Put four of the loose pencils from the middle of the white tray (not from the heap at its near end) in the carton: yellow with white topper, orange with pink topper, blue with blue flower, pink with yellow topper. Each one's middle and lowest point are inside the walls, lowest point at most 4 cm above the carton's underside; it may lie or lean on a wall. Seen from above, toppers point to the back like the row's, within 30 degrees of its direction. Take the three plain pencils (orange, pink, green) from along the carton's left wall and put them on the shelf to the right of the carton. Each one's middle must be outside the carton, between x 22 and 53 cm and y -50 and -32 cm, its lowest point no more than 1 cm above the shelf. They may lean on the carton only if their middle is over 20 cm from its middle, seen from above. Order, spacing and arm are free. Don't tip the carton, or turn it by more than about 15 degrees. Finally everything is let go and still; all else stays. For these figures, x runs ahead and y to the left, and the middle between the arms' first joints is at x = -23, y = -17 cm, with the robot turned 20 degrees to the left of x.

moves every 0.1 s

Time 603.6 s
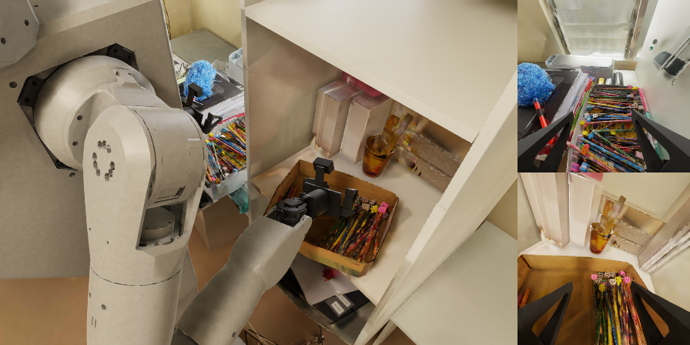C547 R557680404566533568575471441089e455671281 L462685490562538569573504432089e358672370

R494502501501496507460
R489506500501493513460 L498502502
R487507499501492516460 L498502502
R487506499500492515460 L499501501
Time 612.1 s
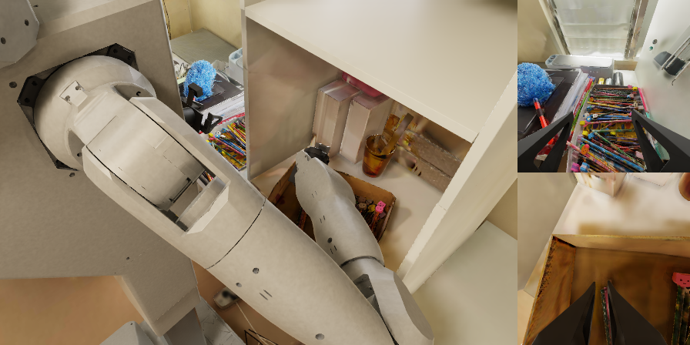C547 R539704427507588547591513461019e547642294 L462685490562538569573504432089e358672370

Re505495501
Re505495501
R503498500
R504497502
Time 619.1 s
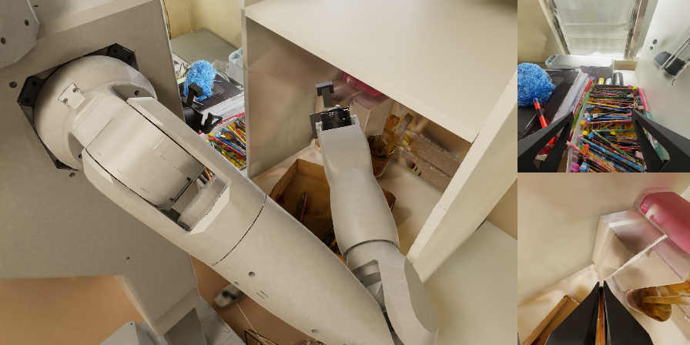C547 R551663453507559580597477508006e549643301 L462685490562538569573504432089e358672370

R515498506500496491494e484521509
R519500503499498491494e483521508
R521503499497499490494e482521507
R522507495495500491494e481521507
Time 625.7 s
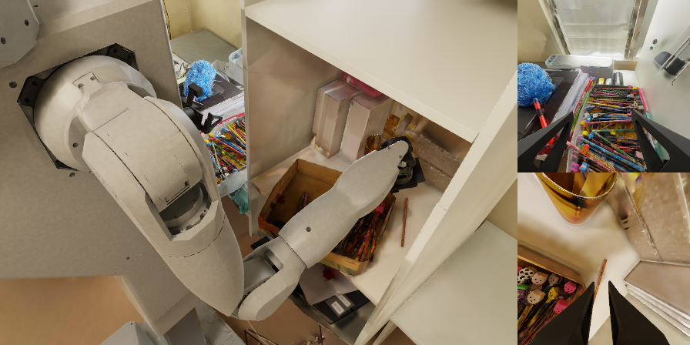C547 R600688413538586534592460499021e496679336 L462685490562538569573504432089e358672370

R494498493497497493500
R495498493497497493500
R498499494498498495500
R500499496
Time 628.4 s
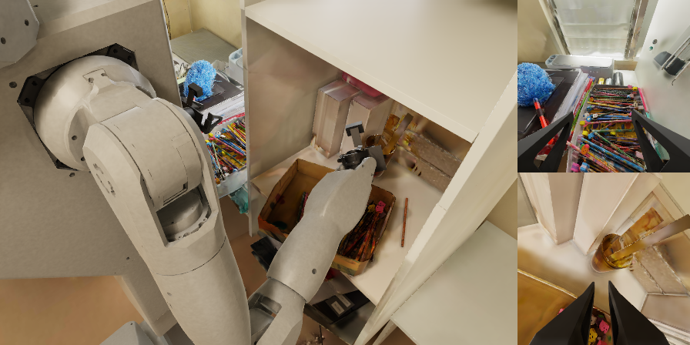C547 R577680431536560572590458490021e498676305 L462685490562538569573504432089e358672370

R468510500507501509500e505491468
R467512497506502511500e505490469
R468515493504503512500e505489469
R467518491502503512500e506488471
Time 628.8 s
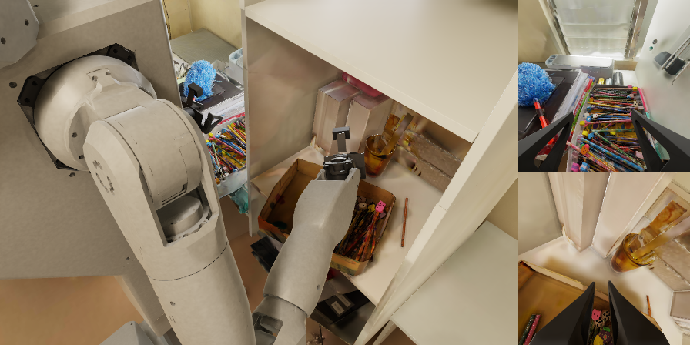C547 R564684431530558576595473483021e500673294 L462685490562538569573504432089e358672370

R467519489500503512500e506488472
R468521486498503513500e506488474
R469522484497503512500e505488475
R471522483496503511500e505488477
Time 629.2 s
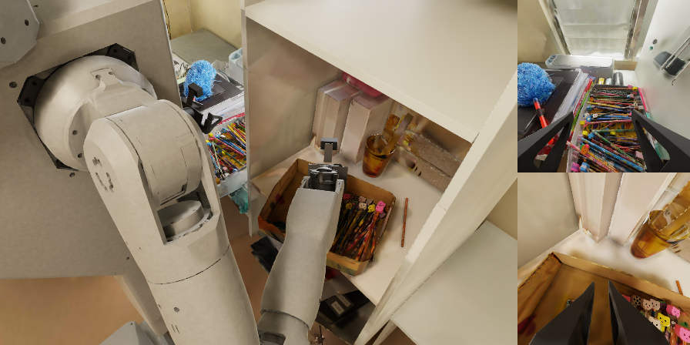C547 R551692426524563574597489478021e502668284 L462685490562538569573504432089e358672370

R470522482495503511500e505488479
R473520482495503510500e504489481
R477518483495502509500e504490484
R480516484495502508500e503491486
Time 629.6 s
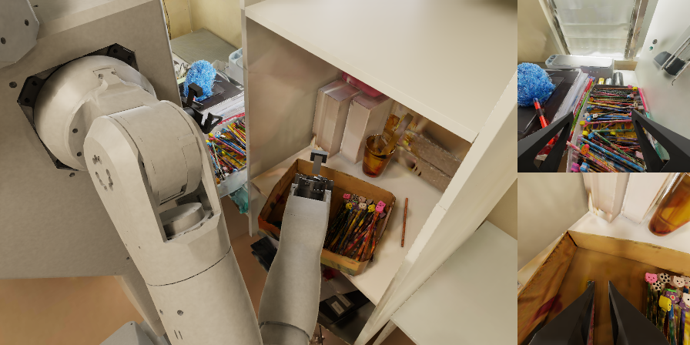C547 R541699419517571569597501475021e504664277 L462685490562538569573504432089e358672370

R483513487496502506500e503493489
R487509490497501505500e502494492
R492506494498500503500e501497495
R497503497e500499498
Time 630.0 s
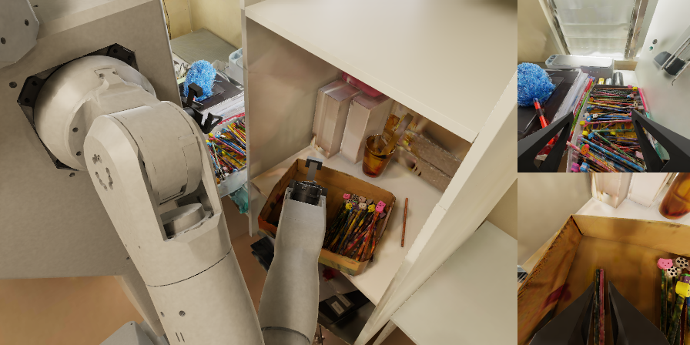C547 R537702416515574566596505473021e505662274 L462685490562538569573504432089e358672370

hold
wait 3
R497502500500499501507
R495503500500499501507
R495506500499499501508
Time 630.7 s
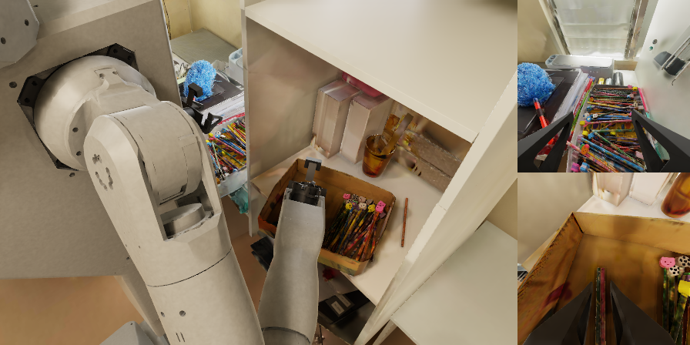C547 R536703416514574566596505474028e505662274 L462685490562538569573504432089e358672370

R497508500e515492498
R499505501e519490497
R504503501
R511503501
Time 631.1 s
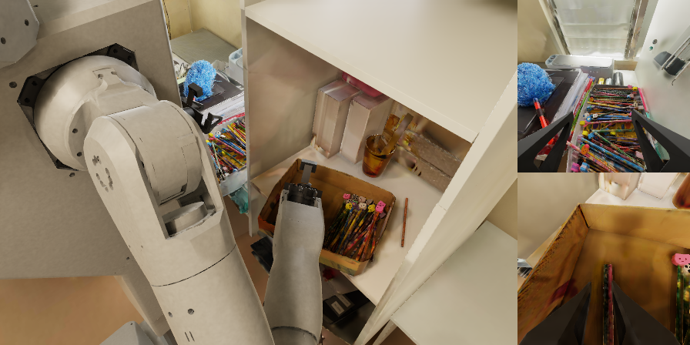C547 R533705416512575565597506475031e510660273 L462685490562538569573504432089e358672370

R505505501e511494499
R501506501e514492499
R503505500
R509503500
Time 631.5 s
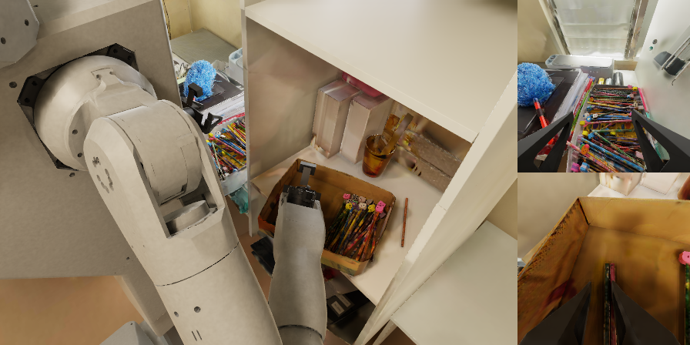C547 R533707416511575565597507475031e513658273 L462685490562538569573504432089e358672370

R506505501
R504507501e510495500
R503507500e512494500
R503509498
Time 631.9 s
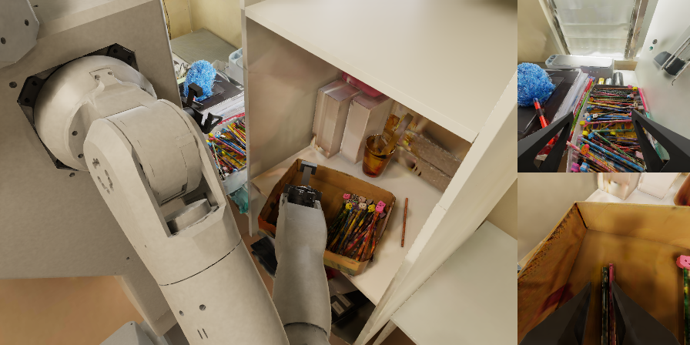C547 R534707417512573567597506475031e515657273 L462685490562538569573504432089e358672370

R505511497
R502512497
R500500500500500500500
R500500500
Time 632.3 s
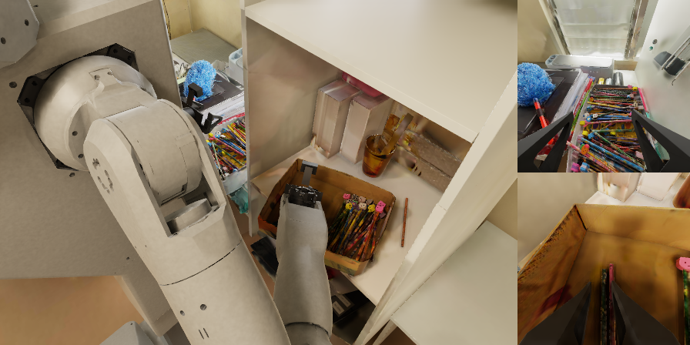C547 R534707418512572568597506475031e516656273 L462685490562538569573504432089e358672370

R501502499
R500502499
hold
R500501499
R500501499500500500468
R500501499500500500468e504497500
R500501500500500500482e504498500
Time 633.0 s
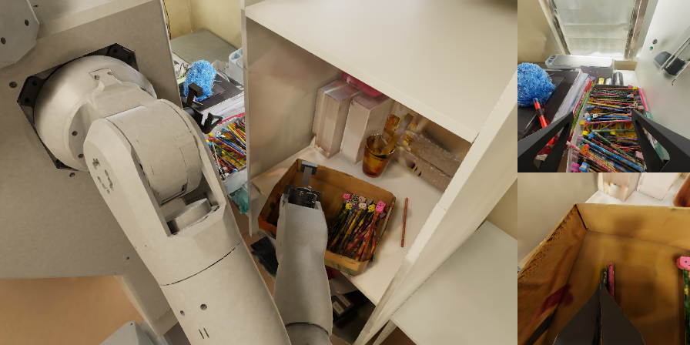C547 R533708417512573567597507476000e516656273 L462685490562538569573504432089e358672370

hold
R503499501
R502499501
R501489501
R501480501
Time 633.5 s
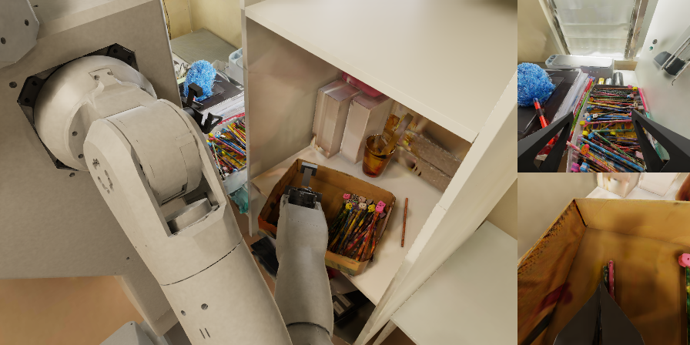C547 R534708417512574566597506475000e517655273 L462685490562538569573504432089e358672370

R502468500
R498458501e517487497
R497455501e521484497
R500454500
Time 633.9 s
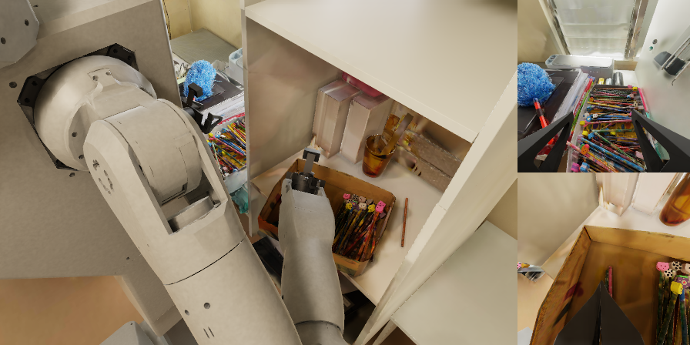C547 R534693417512574566596507475000e522652272 L462685490562538569573504432089e358672370

R502471501
R498489501e507495500
R494500500e504497500
R497502499
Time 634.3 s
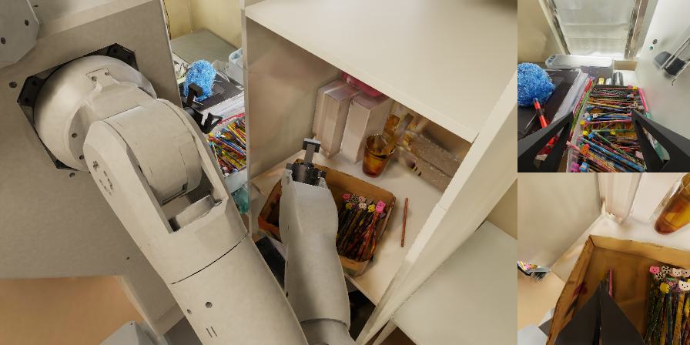C547 R533687417512574567597506476000e524650272 L462685490562538569573504432089e358672370

hold
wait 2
R505511499499502500540
R509520497499503501540
R509518497499503500535e510492499
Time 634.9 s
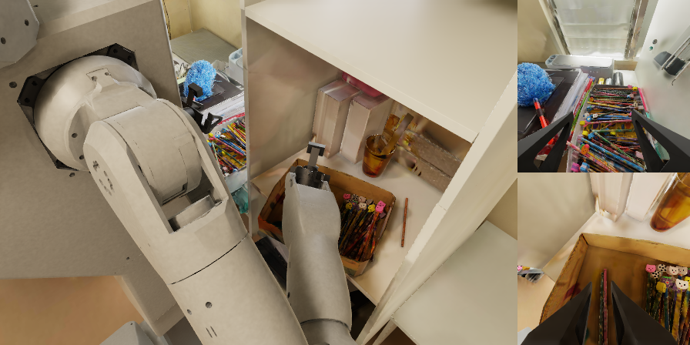C547 R537691417514574566596506472034e525650272 L462685490562538569573504432089e358672370

R503517498499501500514e513490500
R500516499
R508510501
R504512500
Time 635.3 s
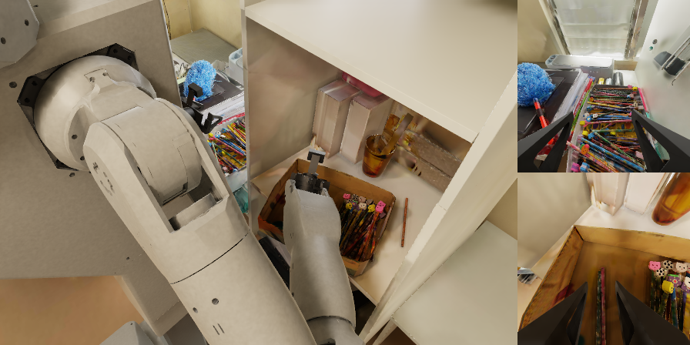C547 R538697416515574565596505472042e527648272 L462685490562538569573504432089e358672370

R498509500e507495501
R498507501e509494501
R502505501
R507504501
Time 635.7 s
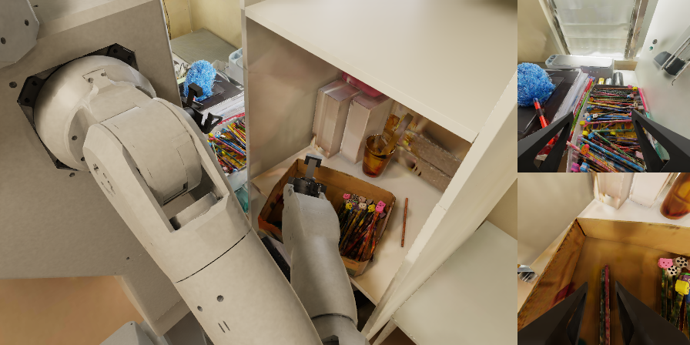C547 R536700416514575565596507472042e528647273 L462685490562538569573504432089e358672370

R503507500
R500507500
R499506500
R499503501e505497501
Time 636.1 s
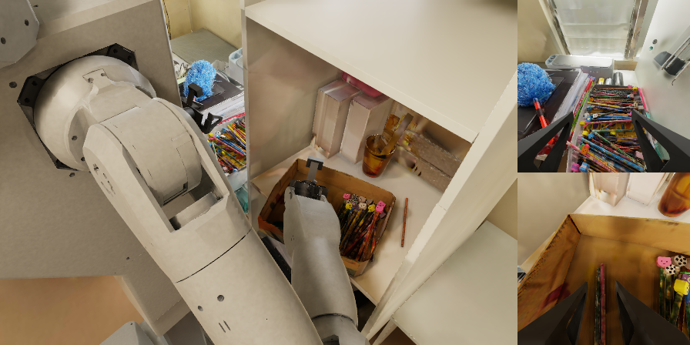C547 R537702416515575565596506472042e529647273 L462685490562538569573504432089e358672370

Re505496501
hold
R503499500
hold
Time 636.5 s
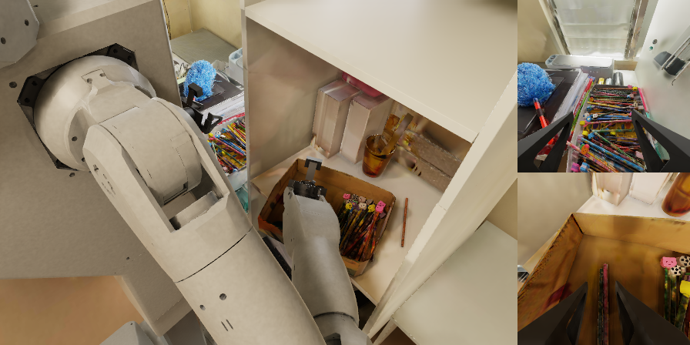C547 R536703416514575565596506473042e529647273 L462685490562538569573504432089e358672370

hold
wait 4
R500502499500500499496
R500505499499501498500
R499507499
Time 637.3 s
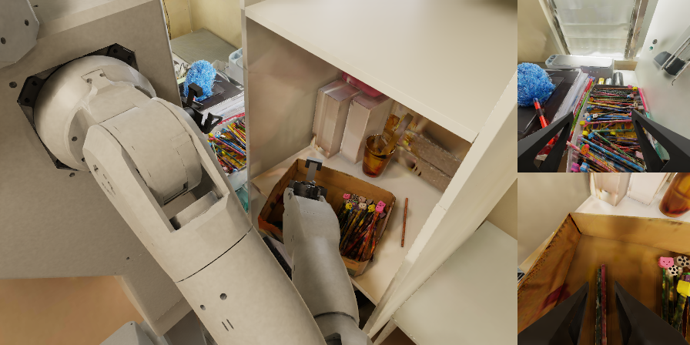C547 R537703416516574565596504472039e529647273 L462685490562538569573504432089e358672370

R499508500
R499506500
R498506500
R497506501e502499502
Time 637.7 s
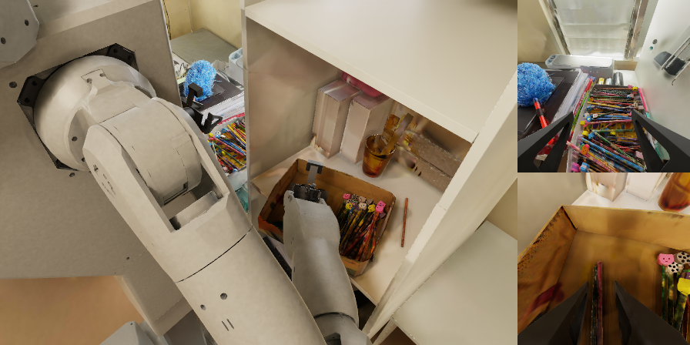C547 R538706415517575564596503471039e529647273 L462685490562538569573504432089e358672370

R497506501e503499502
R499505501
R501504502
R500504501
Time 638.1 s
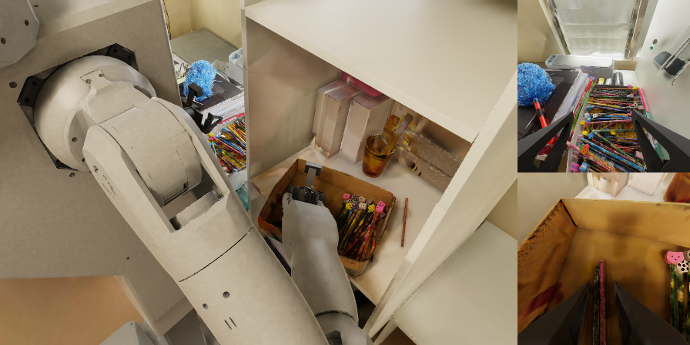C547 R537708416516575564596504471039e530647274 L462685490562538569573504432089e358672370

R500505501
R499506501
R498505500
R498507500
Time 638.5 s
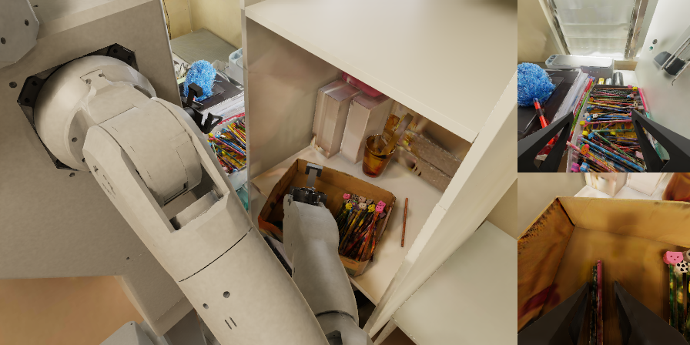C547 R538709416517574565596503471039e530647274 L462685490562538569573504432089e358672370

R498510499
R498510499
R500500500500500500500
R500500500
